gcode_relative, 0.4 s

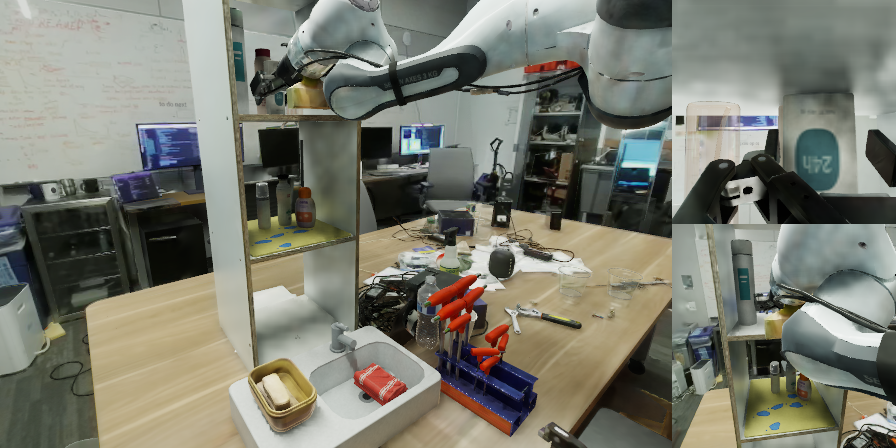R 870 65 648, 90 5 -43, -6 100 0, 62. Camera 73 432 596, 79 -55 -28, -57 -82 0

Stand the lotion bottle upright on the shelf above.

G91 G1 X-8.3 Y-0.7 Z10.2 A0.0 B0.0 C0.0 S61.7
